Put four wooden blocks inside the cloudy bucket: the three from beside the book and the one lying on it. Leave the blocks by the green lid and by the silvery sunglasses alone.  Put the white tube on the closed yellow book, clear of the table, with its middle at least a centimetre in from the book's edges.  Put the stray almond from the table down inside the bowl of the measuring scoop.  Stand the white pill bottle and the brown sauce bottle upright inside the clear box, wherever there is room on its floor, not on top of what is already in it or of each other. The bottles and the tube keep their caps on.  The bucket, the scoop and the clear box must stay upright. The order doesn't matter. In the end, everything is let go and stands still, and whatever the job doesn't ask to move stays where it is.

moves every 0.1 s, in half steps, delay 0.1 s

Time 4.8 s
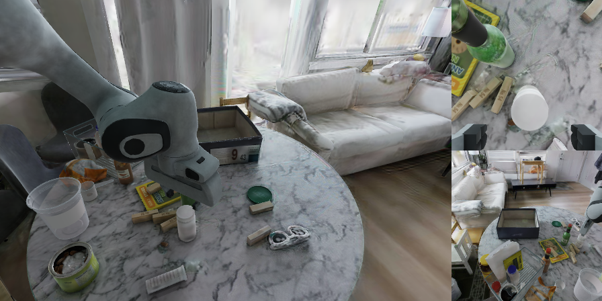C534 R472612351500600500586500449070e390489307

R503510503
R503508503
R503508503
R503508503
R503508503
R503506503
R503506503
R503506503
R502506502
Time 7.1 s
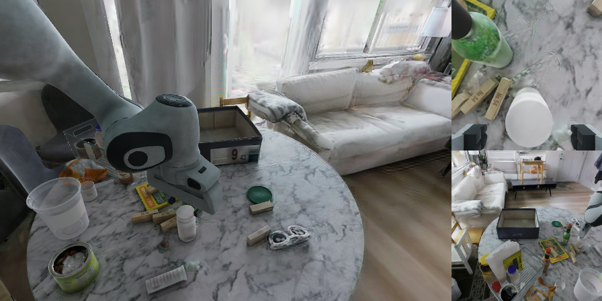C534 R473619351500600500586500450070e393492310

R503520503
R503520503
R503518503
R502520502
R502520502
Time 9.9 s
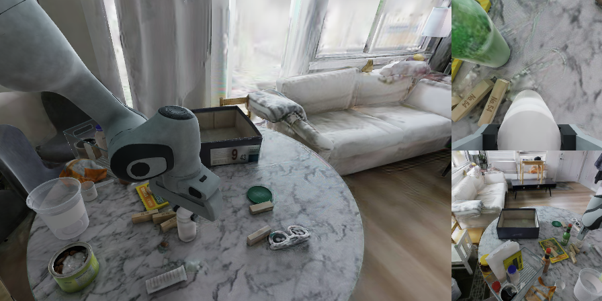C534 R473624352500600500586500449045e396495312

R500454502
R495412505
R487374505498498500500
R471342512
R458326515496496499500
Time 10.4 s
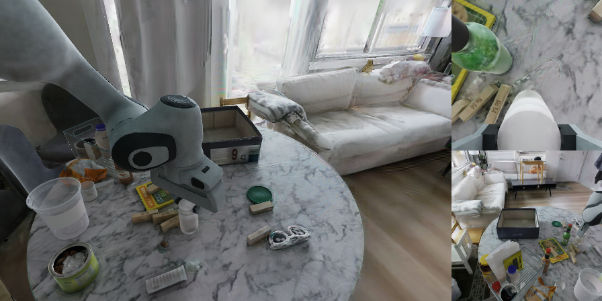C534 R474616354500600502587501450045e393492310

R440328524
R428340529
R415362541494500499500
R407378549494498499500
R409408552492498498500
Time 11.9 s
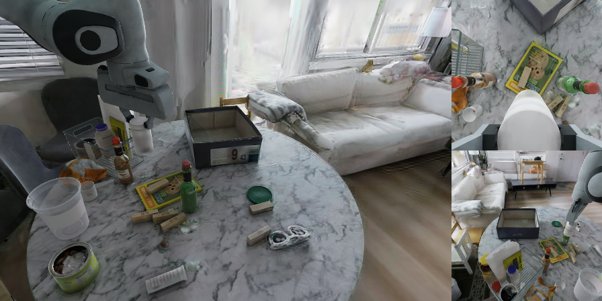C534 R441575385498600504590504457045e370480298

R446476523491504496500
R443478526491504494500
R445480529493502494500
R437484537493502494500
R451486526493502494500
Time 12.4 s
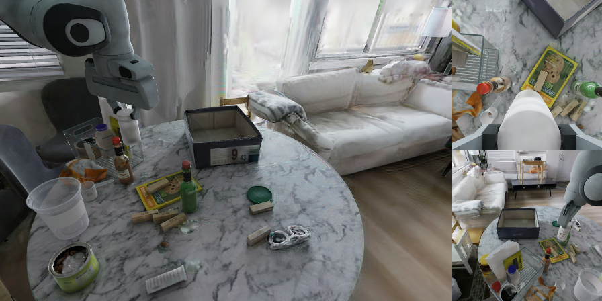C534 R429574395498600503591504458045e369480299

R450488532491502494500
R449490536491504494500
R443492547491504494500
R457494536491504494500
R455498539491502494500
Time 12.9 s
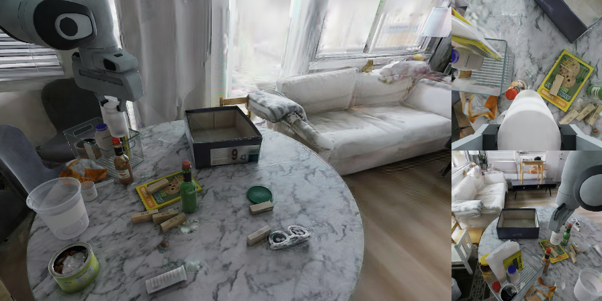C534 R419572403497600504591504459045e367481301

R454500541491502494500
R446500550491502494500
R459500538491502494500
R458506540492502492500
R458514542492502492500
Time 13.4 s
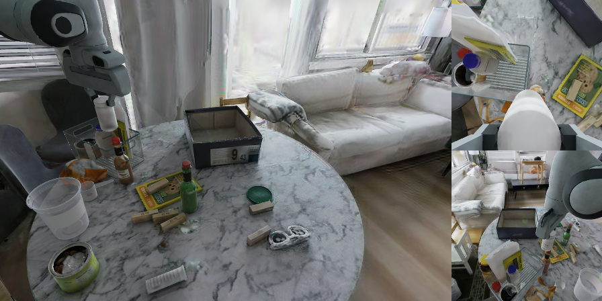C534 R407573413496600503592505460045e367482306

R450518550492502492500
R463514539493504492500
R465526539493502492500
R467538540494502490500
R463550545496502491500
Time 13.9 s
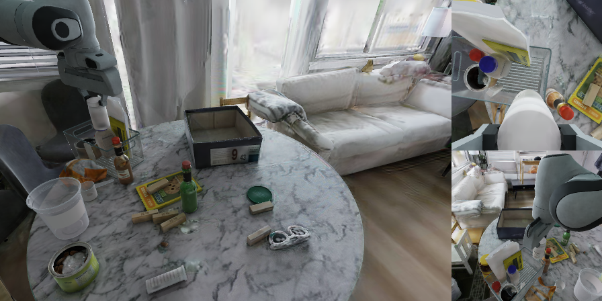C534 R399577420496600502592505461045e368484312

R472538535496504491500
R477550530496502491500
R482558527496502489500
R487558524496502489500
R490568518496502489500
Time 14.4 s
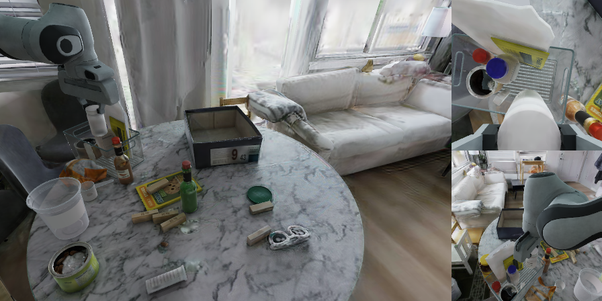C534 R392588426496600501592504462045e369488319

R492572517498502491500
R497578512498502491500
R501580506498500491500
R504582501496500489500
R504580499498502489500
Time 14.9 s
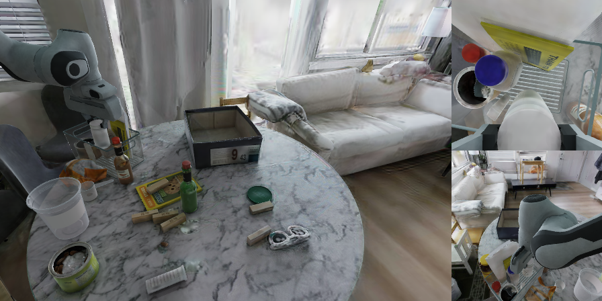C534 R390605429496600501593504463045e371494328

R503556497498502491500
R503548497498502491500
R503538495498502489500
R505534495498502489500
R505530495498502489500
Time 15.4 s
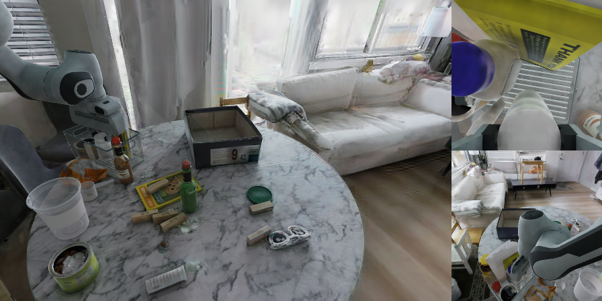C534 R390616430496600501593504463045e374499333

R505526495498502489500
R505520495498502489500
R505516495498502489500
R507514495498502489500
R507514495498502489500
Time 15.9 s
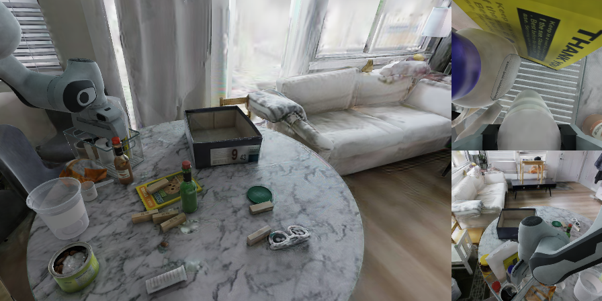C534 R389621430496600501593504463045e374501335

R507516495498502489500
R507512495498502489500
R505506495498502489500
R505500495498502489500
R507498495498502489500
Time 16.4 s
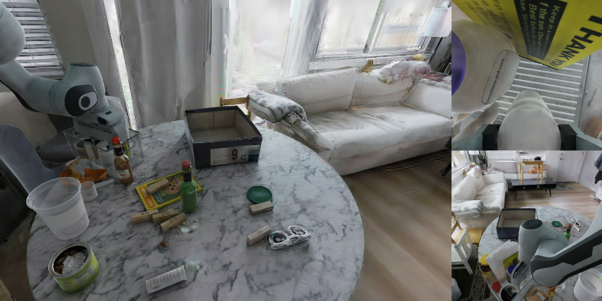C534 R390624429496600501593504463045e375502337

R507498495498502489500
R507498495498502489500
R505498495498502491500
R505498495498502491500
R503496497498502491500
R505496495497502493500
R505496495497502493500
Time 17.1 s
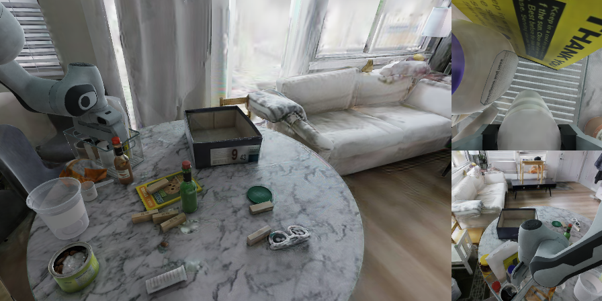C534 R390624429497600501593503463045e374502337

R505496495497502493500
R505496495497502493500
R505496495497500493500
R505496495497500493500
R505496495497500493500
R505496495497502493500
R505496495497502493500
R503496495
R503496495
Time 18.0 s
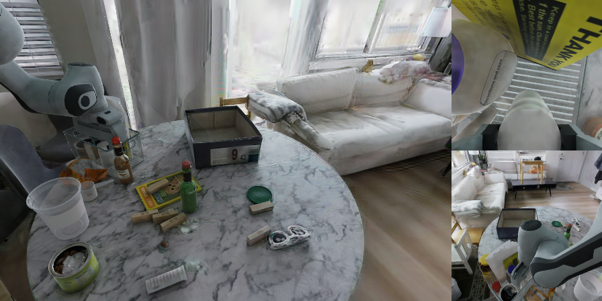C534 R390624429498600501593502463045e374502337

R505496495
R505496495
R503496495
R503496497
R503496495
R503496495
R503496495499500496514
R503496495499500496513
R503496495499500496509
R503496497
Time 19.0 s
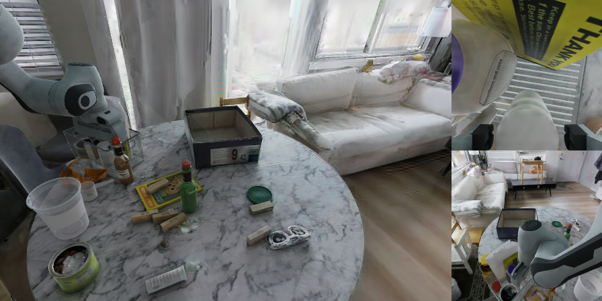C534 R390624429499600500593501463058e374502337

R503496497
R501496496
R501496496
R501496496
R501476496
R501456496
R501418496498504498500
R501384494
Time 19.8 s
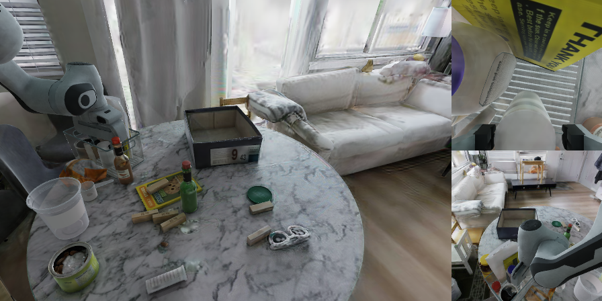C534 R390622430500600501593501463055e373501336

R505362485498508500500
R509354475498510500500
R522378458498512502500
R532406446499512504500
R548446429499512506500
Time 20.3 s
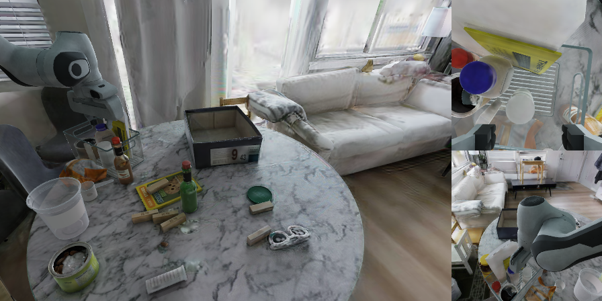C534 R394601429503600501591498459055e371493327

R555476416499512506500
R546492420498508508500
R541496425498506508500
R533492436501504506500
R527490444503504507500
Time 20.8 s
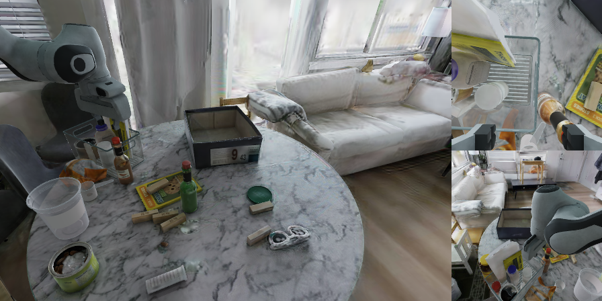C534 R405597419503600498588497453055e372489320

R521488449505502507500
R514488456505500507500
R506488464505500505500
R503490468503500505500
R500490471503500505500
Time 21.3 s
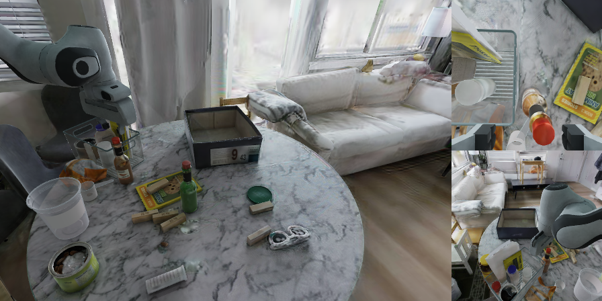C534 R411597413502600498587497450055e372487317

R502490472503500505500
R505490470503500505500
R506490471503500505500
R506490471503498507500
R501490476505498507500
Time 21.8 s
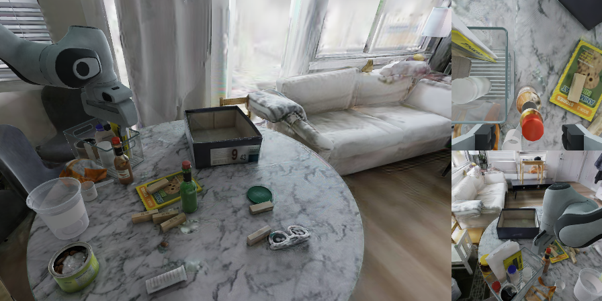C534 R413597410503600498586497449055e372487316

R496488479505498507500
R492488482505498505500
R489488483503498505500
R489490483503498505500
R489490485503498505500
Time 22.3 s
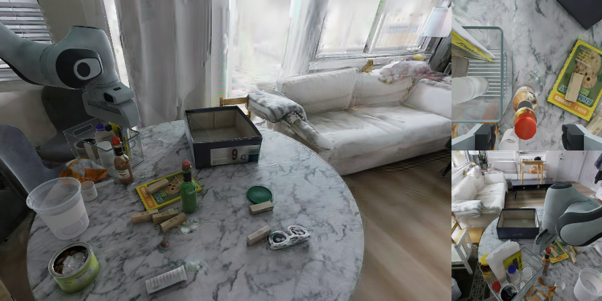C534 R414597409502600498586497449055e372486315

R489490485503498505500
R489490485503498505500
R489490485503498505500
R489490485503498505500
R491490486503498505500
R494492490
R497496493
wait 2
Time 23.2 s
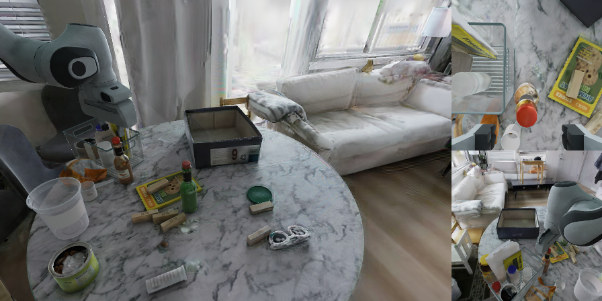C534 R412595407501600499586499450055e371485313

hold
hold
hold
hold
hold
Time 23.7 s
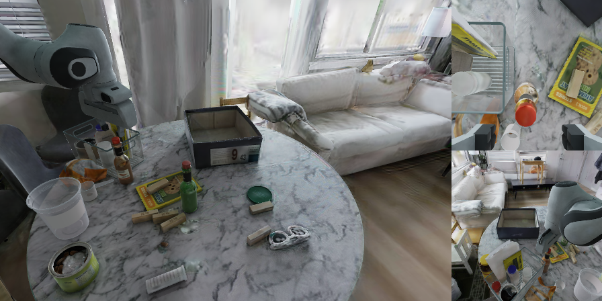C534 R413595407500600500586500450055e371485313

hold
hold
hold
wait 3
R502508502500500500496
R501514504
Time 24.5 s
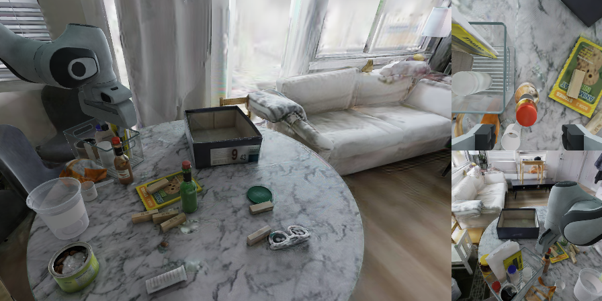C534 R412595407500600500587500450054e371485313

R501516504
R501520504500500500505
R501524506
R501524506
R501526506
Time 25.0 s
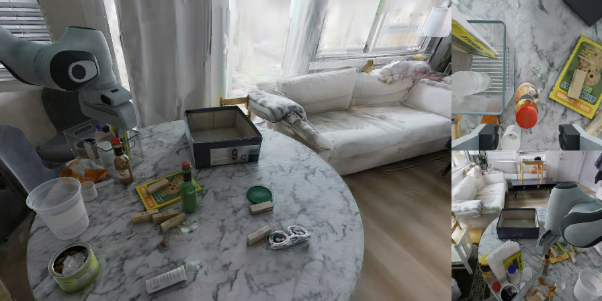C534 R412597407500600500587500450050e372486313

R503526507
R503524507
R503526507
R503526507
R503524507
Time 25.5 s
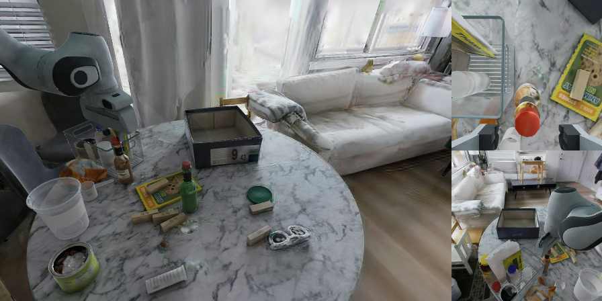C534 R412600407500600500587500450050e372486315

R503524507
R503526507
R503524507
R503526507
R503526507
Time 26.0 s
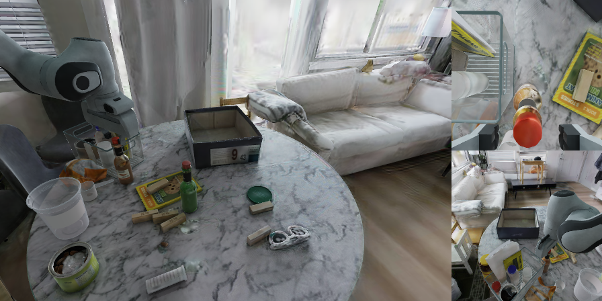C534 R412603408500600501587500450050e373487316

R503524507
R501526504
R501526504
R501524504
R503524505
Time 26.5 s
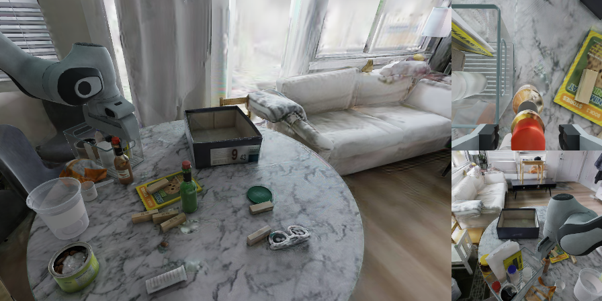C534 R412606408500600501587501450050e374488318

R503526505
R503524505
R503520505
R503516505
R503510505
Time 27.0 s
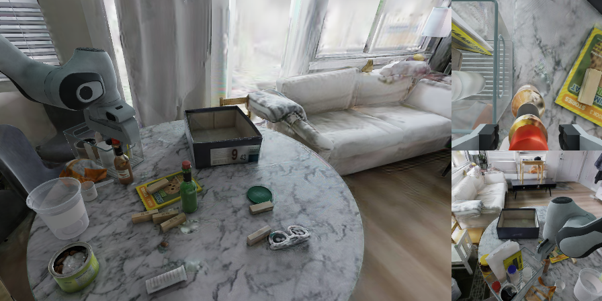C534 R412609408500600501587501450050e375489319

R503508505
R503508505
R503506505
R503506505
R503506505
R503506505
R503506505
R503504505
R503504505
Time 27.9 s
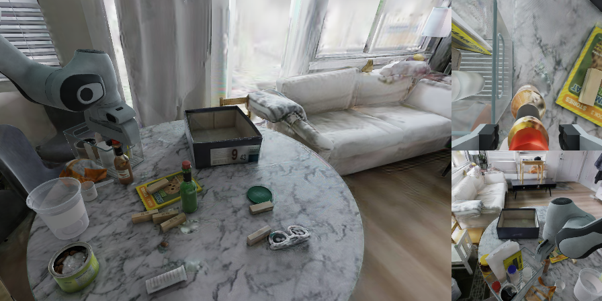C534 R412610408499600500587501450050e375490320

R503502505
R503500505
R503498505
R503498505
R503498505
R503498505
R503500503
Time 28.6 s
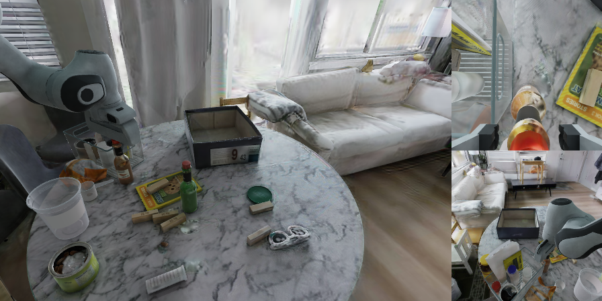C534 R412610408499600501587501450050e375490320

hold
hold
hold
hold
hold
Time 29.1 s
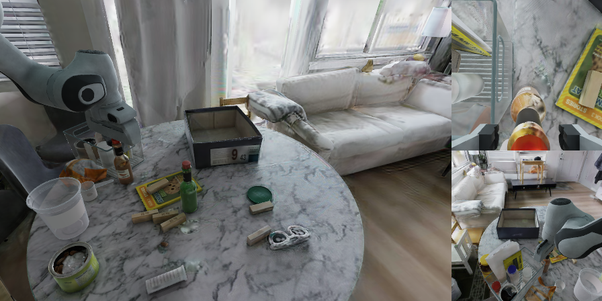C534 R412610408500600501587500450050e375490320

hold
R500498500498500500495
R498498500498500500495
R498500500498500500491
R498500500500500500491
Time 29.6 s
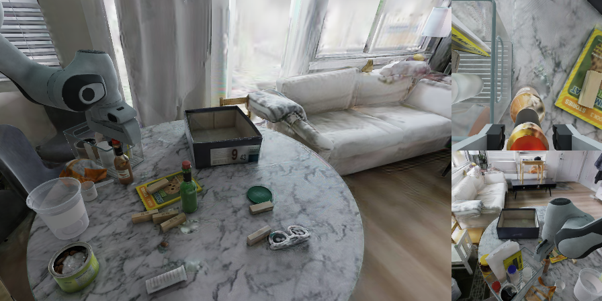C534 R413610408500600500587500450042e375490320

R498500500500500502491
R498500498500500502491
R498500498500500502491
R498500498500500502491
R498500500500500502491
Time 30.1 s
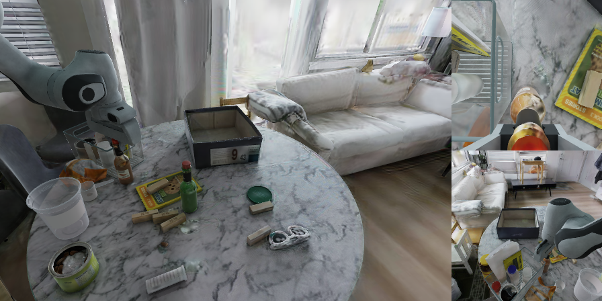C534 R413610408500600500587500450022e375490320

R498500500500500502495
R498500500500500502495
R501488496500500502495
R503474495500500502506
R506462493
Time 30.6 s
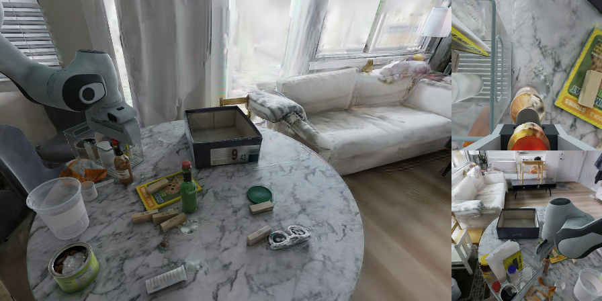C534 R413610408500600500587500450021e375490320

R508450493
R506430491
R504412491
R500380490
R496354491
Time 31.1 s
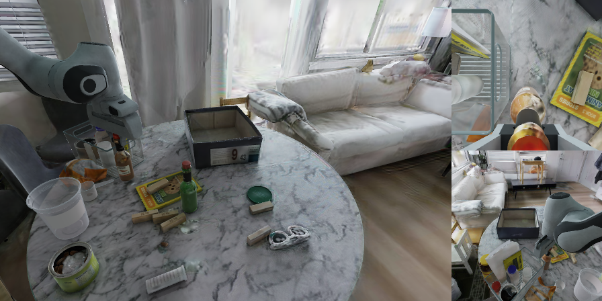C534 R414604409500600498586499449021e374489318

R493334496
R487324501
R480330516
R471342528505498503500
R461380547
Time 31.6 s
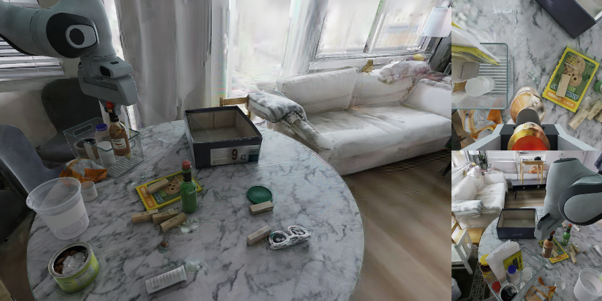C534 R415574411502600498586498449021e369484309

R456414562
R451458575
R450490587
R464506570
R474534562
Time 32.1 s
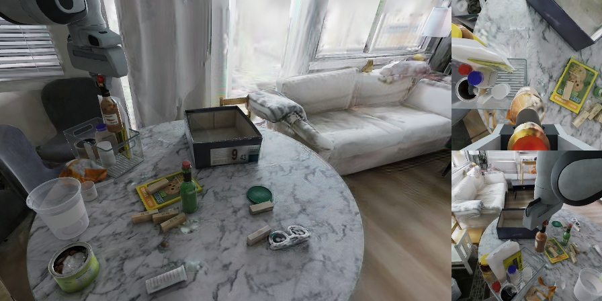C534 R407565422502600500586498450021e369485312

R480550553
R487562540
R489570532
R491572523
R493572515
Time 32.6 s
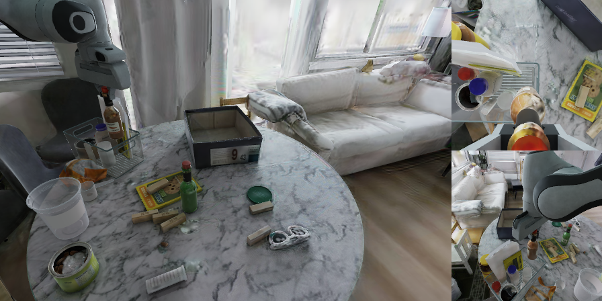C534 R405579429500600498586499450021e372489321

R492574507
R493574503
R492574498
R494570499
R494546499
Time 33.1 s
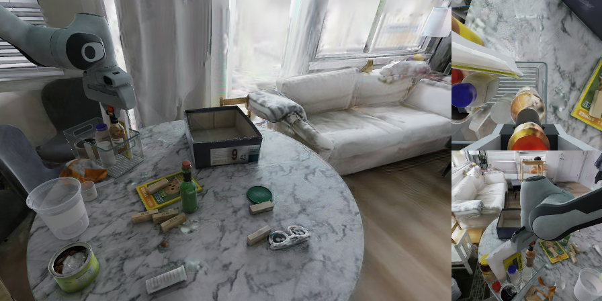C534 R405593430499600498586500449021e374493326

R494538499
R496532499
R496528499505500497500
R496526499
R496520499
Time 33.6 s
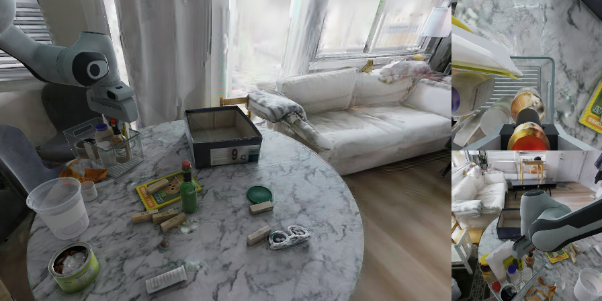C534 R405604429498600498586500449021e375496330

R496516499
R496510499
R496508499505498497500
R496508499505498497500
R496508499
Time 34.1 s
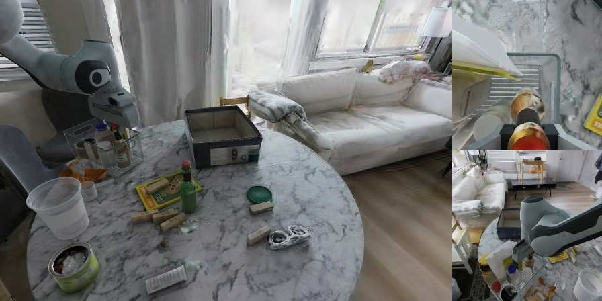C534 R405608430498600498586500450021e376498332

R498504500
hold
hold
hold
hold
R497500497
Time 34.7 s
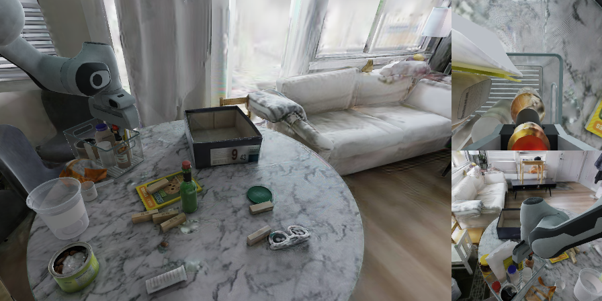C534 R405609430499600499587500450021e376498332

R497498495
R497498493
R497498493
R497498493
R497498493500502498522
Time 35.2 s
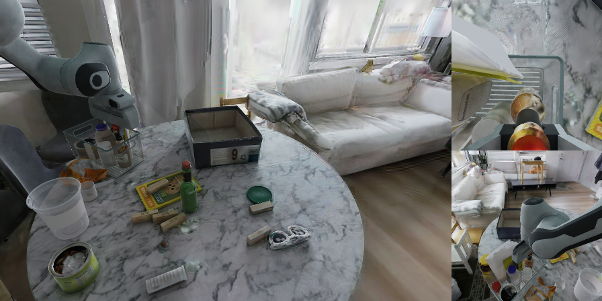C534 R405609430500600500587500450021e376498332

R497498493500502498522
R497498493500500500515
R497496493
R497496493
R499496494
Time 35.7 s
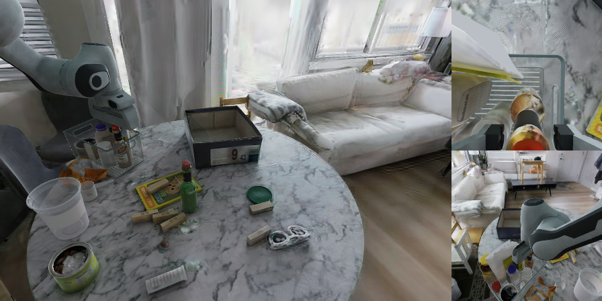C534 R405610430500600500587500450041e376498332

R499496494
R499494494
R499472494
R499448494
R499416494500502500500
R498390491
R509392475500506500500
R519404461502508498500
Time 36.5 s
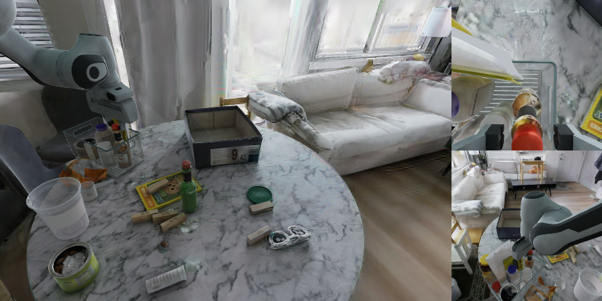C534 R405600431501600501586499450041e375495328

R534436438502510498500
R545464416502512500500
R550482403502512500500
R553488401504512501500
R550490403506510499500
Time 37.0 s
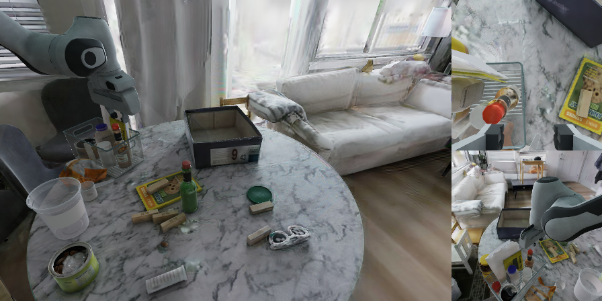C534 R415593420504600503582498443041e374489320

R548488402506508499500
R531486425504504501500
R531494425504504501500
R533502425506506499500
R540512419506506499500
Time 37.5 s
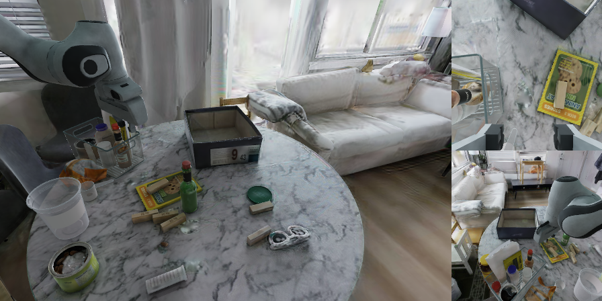C534 R424593409507600504578498438041e374486313

R530510431506504501500
R526524436506504501500
R523536442506504499500
R525550442506506499500
R519540453504504501500
